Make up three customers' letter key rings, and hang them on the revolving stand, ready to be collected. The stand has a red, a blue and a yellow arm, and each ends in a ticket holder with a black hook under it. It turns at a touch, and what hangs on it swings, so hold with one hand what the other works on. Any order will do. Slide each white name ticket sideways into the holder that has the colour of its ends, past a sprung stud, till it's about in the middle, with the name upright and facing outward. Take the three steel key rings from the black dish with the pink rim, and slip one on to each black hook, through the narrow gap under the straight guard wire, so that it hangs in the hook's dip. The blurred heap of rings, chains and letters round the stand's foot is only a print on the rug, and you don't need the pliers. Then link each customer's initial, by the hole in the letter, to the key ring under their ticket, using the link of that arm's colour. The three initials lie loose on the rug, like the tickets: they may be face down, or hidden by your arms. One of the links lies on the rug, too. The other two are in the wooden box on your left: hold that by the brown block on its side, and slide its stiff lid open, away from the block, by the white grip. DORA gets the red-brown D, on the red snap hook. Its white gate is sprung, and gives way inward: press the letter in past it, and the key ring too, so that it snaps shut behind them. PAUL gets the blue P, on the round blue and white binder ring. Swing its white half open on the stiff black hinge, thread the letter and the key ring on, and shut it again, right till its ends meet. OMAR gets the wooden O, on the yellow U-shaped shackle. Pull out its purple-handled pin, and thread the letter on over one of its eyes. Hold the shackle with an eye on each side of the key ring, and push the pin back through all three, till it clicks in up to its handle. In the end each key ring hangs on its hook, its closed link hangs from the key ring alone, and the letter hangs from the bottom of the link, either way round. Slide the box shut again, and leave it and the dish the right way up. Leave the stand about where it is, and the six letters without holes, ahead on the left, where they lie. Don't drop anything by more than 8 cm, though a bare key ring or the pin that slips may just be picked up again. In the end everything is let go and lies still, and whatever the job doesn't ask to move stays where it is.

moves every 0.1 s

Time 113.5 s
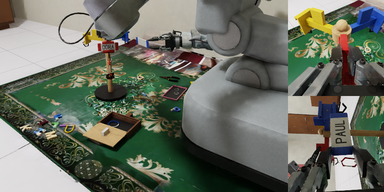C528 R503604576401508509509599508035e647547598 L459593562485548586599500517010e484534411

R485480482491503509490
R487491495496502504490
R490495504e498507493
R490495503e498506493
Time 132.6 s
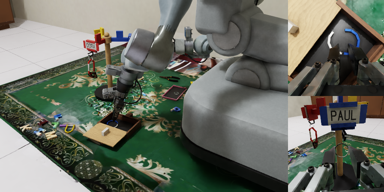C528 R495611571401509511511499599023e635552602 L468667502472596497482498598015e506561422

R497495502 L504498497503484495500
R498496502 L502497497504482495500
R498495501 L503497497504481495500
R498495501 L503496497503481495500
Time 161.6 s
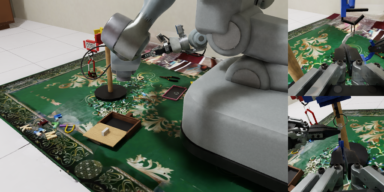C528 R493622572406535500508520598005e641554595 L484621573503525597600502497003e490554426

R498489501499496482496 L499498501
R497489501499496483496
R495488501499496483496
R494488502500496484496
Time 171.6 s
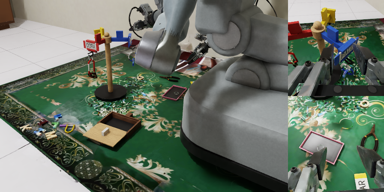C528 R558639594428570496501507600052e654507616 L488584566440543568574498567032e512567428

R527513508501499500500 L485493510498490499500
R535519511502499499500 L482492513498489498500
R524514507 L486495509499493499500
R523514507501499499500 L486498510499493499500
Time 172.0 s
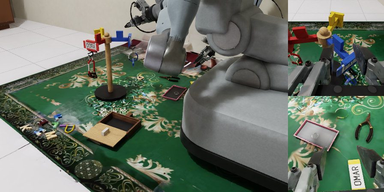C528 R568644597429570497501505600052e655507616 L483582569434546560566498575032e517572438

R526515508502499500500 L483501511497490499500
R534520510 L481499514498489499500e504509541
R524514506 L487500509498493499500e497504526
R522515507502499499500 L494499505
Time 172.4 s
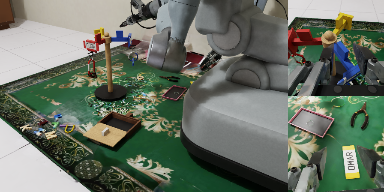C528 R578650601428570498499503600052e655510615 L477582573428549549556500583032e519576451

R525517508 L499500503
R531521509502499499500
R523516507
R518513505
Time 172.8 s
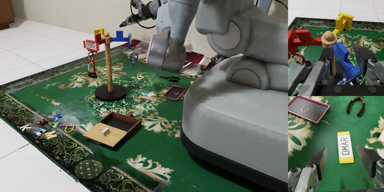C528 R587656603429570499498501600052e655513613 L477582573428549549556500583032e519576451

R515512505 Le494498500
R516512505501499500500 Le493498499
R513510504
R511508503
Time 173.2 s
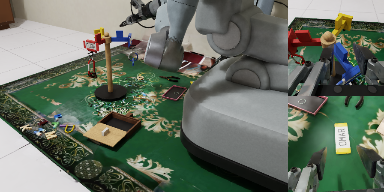C528 R592660605428570498498500600052e656517612 L477582574428549549556500583032e518575452

R508506502
R507505502e506504493
R506505501501500499500e507504493
R506505504
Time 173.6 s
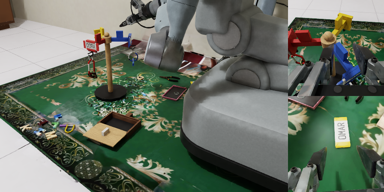C528 R595662605429570499497499600052e657519610 L477582574428549549556500583032e518575452

R505504504
R503503503
R501501501
hold
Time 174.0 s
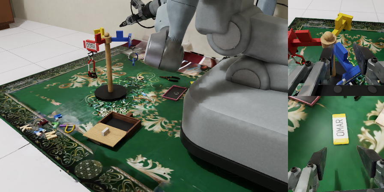C528 R596663606429571499497499600052e657520609 L477582574428549549556500583032e517575452

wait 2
R492507501 L495511502
R484516501 L490521505
R479520502 L488527505
R480520504 L488526505
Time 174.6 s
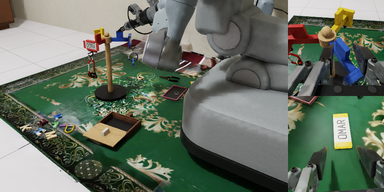C528 R591670605429570499497499600052e656526607 L473590576428549549556500583032e515574449

R486516504 L492517497500507501500
R491513504e500515490 L495507489500515501500
R495509503e503511490 L494500483500517500500
R497506503 L494497483500518500500
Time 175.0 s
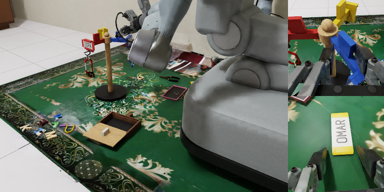C528 R587674606429570499497499600052e656531604 L472594572440549563572500569032e505566435

R500503502500500500460 L492496483500518501500
R500502501500499500460 L489496484500518501500
R500501501500500500460 L487496487501518501500
R500501502500500500466 L484496487501518501500
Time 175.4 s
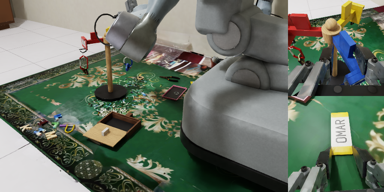C528 R587674606428570498497499600035e656532603 L469594566460549577588499547032e493551418

R500501501500500500466 L488497491500510501500
R501501501500500499466e505502494 L486498493499508501500
Re506502493 L492499497500511500500
R501501501 L485499493500510502500
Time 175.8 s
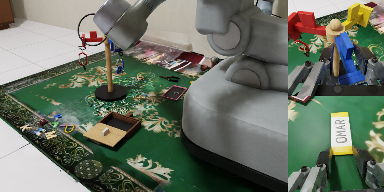C528 R587674606429570498497499600035e657532602 L465593564470549582594499534032e488541413

L491499496500505501500
L492500498500505501500
L494500499500507500500
L489500497499507501500
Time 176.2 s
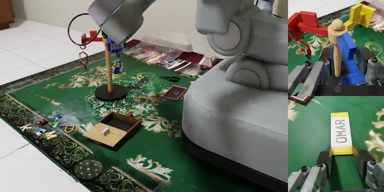C528 R587674606429570498497499600035e657533602 L462593562480549585597500523032e486537411

Re504502494 L490500497500507500500
Re505502493 L491499498500507500500
L492501498500503501468
L495500499500500501468
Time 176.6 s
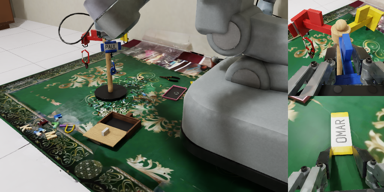C528 R587674606429570498497499600035e659533600 L460593562486548586599500516016e484534411

L499500500500500500479
L501500500500500500492
L501501500500500500491
L501501500500500500491
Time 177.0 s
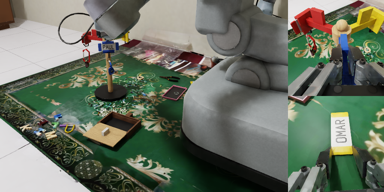C528 R587674606429570498497499600035e659533600 L459593562485548586599500517010e484534411

hold
hold
hold
hold
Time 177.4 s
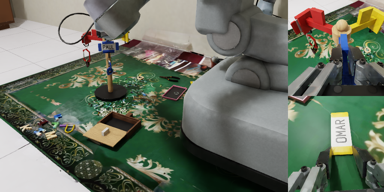C528 R587674606429570498497499600035e659533600 L459593562485548586599500517010e484534411

hold
hold
hold
hold
R503487500
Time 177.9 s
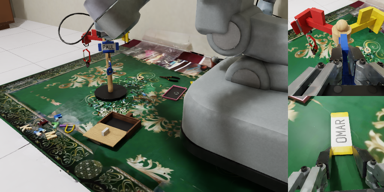C528 R587674606429570498497499600035e659532601 L459593562485548586599500517010e484534411

R504474500
R491465495494503504490
R477463488488506507490
R469464484485507508490
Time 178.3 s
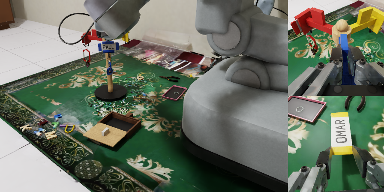C528 R584663605426568496502507600035e661524604 L459593562485548586599500517010e484534411

R466465485484507509490
R464467484483507509490e504496498
R465468486484507508490e505498496
R463469487484508508490
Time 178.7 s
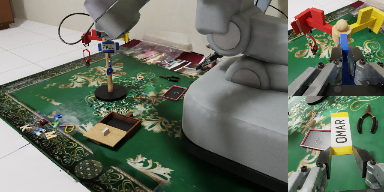C528 R569648599418556490512535593035e662521604 L459593562485548586599500517010e484534411

R463470484484508509490
R462470483484508509490
R463471483484507508490
R462471484484507509490
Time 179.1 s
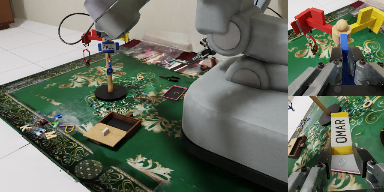C528 R555637592411544488517557580035e662523603 L459593562485548586599500517010e484534411

R460470485484508509490
R460471485484508509490
R460470485484508509490
R461472485484508509490
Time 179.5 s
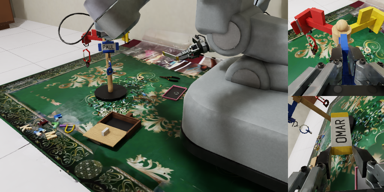C528 R542628587406532490519574564035e662528600 L459593562485548586599500517010e484534411

R461471485484507509490
R461472485484508509490
R460471486485508509490
R460471484484508508490
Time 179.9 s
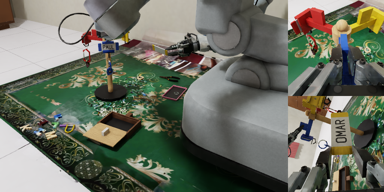C528 R525616580402518496515590540035e661538593 L459593562485548586599500517010e484534411

R461472486484508508490
R461471485484508509490
R461472486484508509490
R462472487484508508490
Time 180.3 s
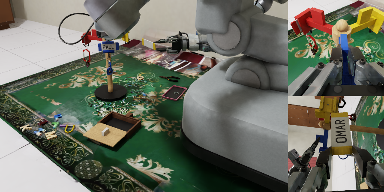C528 R510606574400507504507598516035e657548585 L459593562485548586599500517010e484534411

R462472487484508508490
R471480492490505506490
R481490497496502503490
R489497502
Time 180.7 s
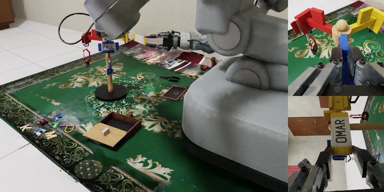C528 R500599572400501510501600504035e653556579 L459593562485548586599500517010e484534411

R491498501499501500490
R492499501
R492498501499501501490
R492498501
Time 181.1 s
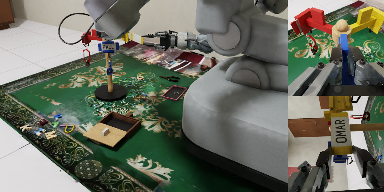C528 R497599572401500511501600502035e651557578 L459593562485548586599500517010e484534411

R492499500499501500490
R495499501
R498499501
hold
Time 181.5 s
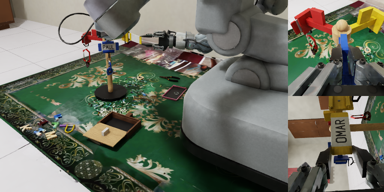C528 R495599572401501511501600501035e650558578 L459593562485548586599500517010e484534411

hold
R499500504
R499501506500499501490
R499502505
R497502507
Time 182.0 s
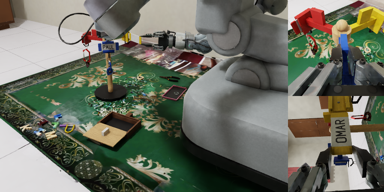C528 R495599573401500510500600501035e649558579 L459593562485548586599500517010e484534411

R496500507
R496499507
R496500507
R495500507
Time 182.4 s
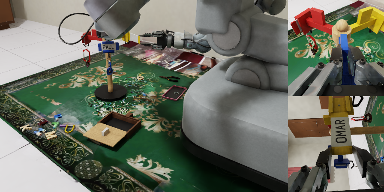C528 R493599575401500510500600501035e648559579 L459593562485548586599500517010e484534411

R495500507
R497500504
R499500502
hold
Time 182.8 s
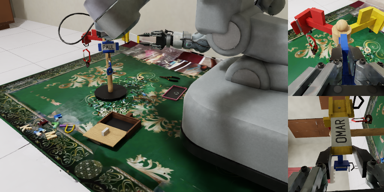C528 R492599576401500510500600501035e647559580 L459593562485548586599500517010e484534411

hold
R495500507
R490500513
R487499517500501499490
R487500516
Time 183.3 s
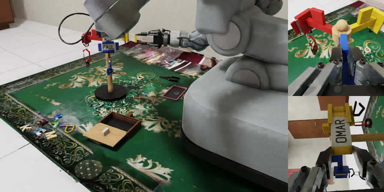C528 R489599581401501511501600501035e645560581 L459593562485548586599500517010e484534411

R492499509
R493500509
R493500510
R492499510
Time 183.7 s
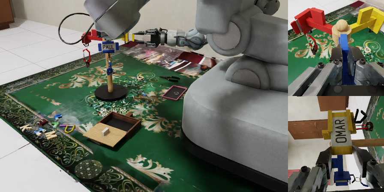C528 R486599585401501511501600501035e643561582 L459593562485548586599500517010e484534411

R495499506
R496500505
R496500506
R495500507
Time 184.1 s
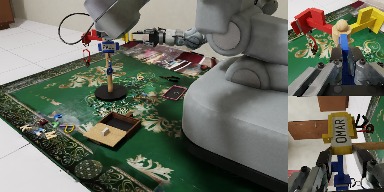C528 R484599586401501511501600501035e642561583 L459593562485548586599500517010e484534411

R495500507
R495500507
R497500505
R499500502
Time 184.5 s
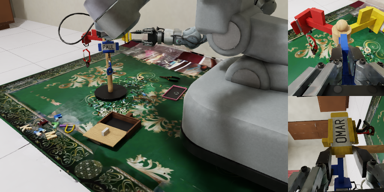C528 R483599588401501511501600501035e640562583 L459593562485548586599500517010e484534411

R499500501
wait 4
R500500500499500500516 L501500500499500500523
R500500500499500500516 L501500500499500500523
R500500500500500500514 L501499501500501500519
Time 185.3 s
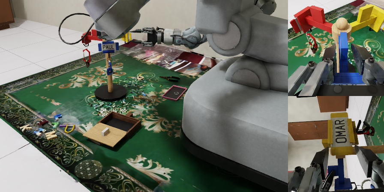C528 R482599589401501511501600500047e640562583 L460594561485549586599500517028e484534411

R501500500500500500505 L500498501501501500506
L499498501
L499498500
hold
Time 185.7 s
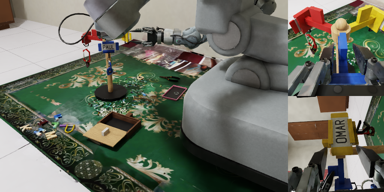C528 R482599589401501511501600500049e641561583 L460594561486549586599500516031e484534411

R513501500500500500485
R526502502500500500485
R530512499505496494489
R526519495511493489500
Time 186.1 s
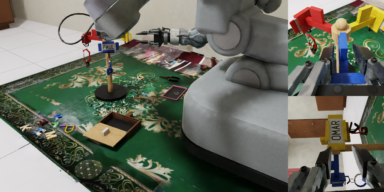C528 R491602589400506508506600506035e646556586 L460594561486549586599500516031e484534411

R524520493513492488500
R524521490512492489500
R524522490512492488500
R524523491512492488500
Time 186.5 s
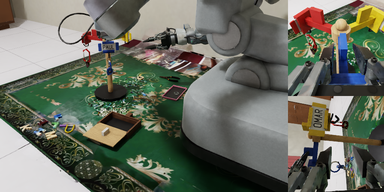C528 R501611586402522500521594526035e651547594 L460593561486548586599500516031e484534411

R524521491512492489500 L495501501500504500500
R524522491512492488500 L491502501500508500500
R524522491511492488500 L483503499499509501500
R524521491511491488500 L484503498499509501500
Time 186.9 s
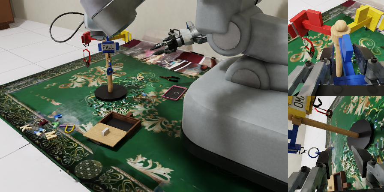C528 R510620584408539494532584544035e654540599 L457593562497548587600500504031e482533413

R524522491512491488500 L483502499500508501500
R523520491512492489500 L484502500500508500500
R523521490512492489500 L484503501499508500500
R523521491512492488500 L484502502499507501500
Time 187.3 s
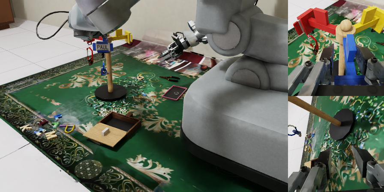C528 R519628581416553493539570561035e655535603 L453593562507548587600500492032e479533416

R522521492511492488500 L485502503500507501500
R522521491511492489500 L485502503500508500500
R522522492512492489500 L485502504500508500500
R522523491512491488500 L484502505499508501500
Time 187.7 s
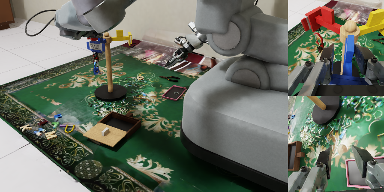C528 R529639578429570495541548578035e654533605 L449593563520548585597500477032e475534423

R521522492512492488500 L485502506499507501500
R520522492512492489500 L485502506500507500500
R520523490511492489500 L489502504500504500500
R520524492511492488500 L493503501
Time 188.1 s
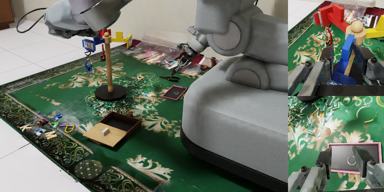C528 R537648576440580500539528588035e653535604 L445593565527548584595500469032e472535430

R511514494506495493500 L498502499
R508512495506496495500 L500502500
R511516497508495493500 L500502500
R512517494507495493500 L500502500
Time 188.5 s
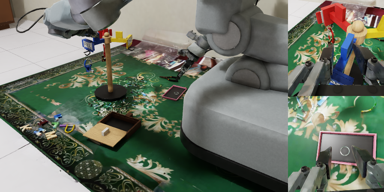C528 R542655574449586506534514593035e651539603 L444593565526548584595500470032e472535430

R506509497504497496500 L500502500
R506508498503498496500 L500502500
R506509499504497496500
R506509497504497497500
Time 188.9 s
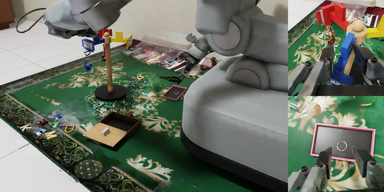C528 R545659574454588509531506595035e649542601 L444593565526548583595500470032e472535431

R505508498503498497500
R505508498502498497500
R504507499503498497500
R505508499503498497500
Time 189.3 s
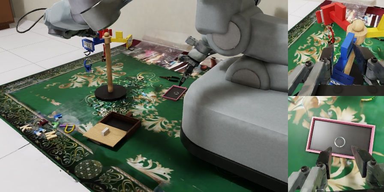C528 R547661573458590512528501596035e648544600 L444594565526548583595500470032e472535431

R503506498502498498500
R503503500
hold
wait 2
R495509501
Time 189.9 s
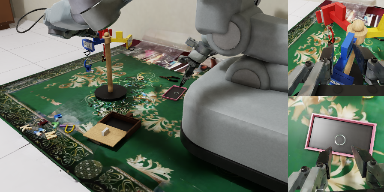C528 R547663573459590513527499596035e647546600 L444594565526548583595500470032e472535430

R489518503
R485522505 L499488496
R486522506 L498476493
R493518503 L493475481498499501516
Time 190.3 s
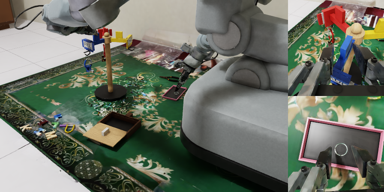C528 R542671575458590513527499596035e643551597 L444589563526550583595500470034e471532428

R500514500 L491482472496498501516
R503509499 L493490476496499501511
R501505499 L495500477496499501500
R500504499 L494508472494498501500
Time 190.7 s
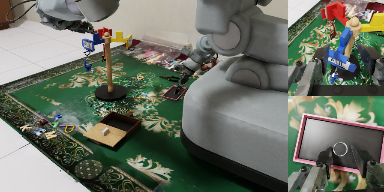C528 R542674575459590513527499596035e642552597 L440587552523555580596499473047e472527421

R500504498 L491514465493497501500
R500503498 L495509479496499501500
R500502498500500500465 L497514481496499500500
R501502499500500500465 L495519477494498500500
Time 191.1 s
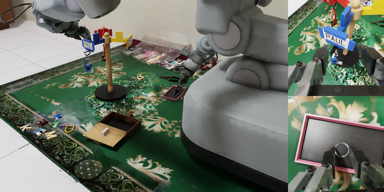C528 R542674574458590512527499596024e641553596 L438590544521560577597499475047e473524417

R502502501500500499477 L492525470493497501500
R502502501500500499478 L495516481496498501500
R502502501500500499478 L496518482495499500500
R502502501500500500478 L494522478494498501500
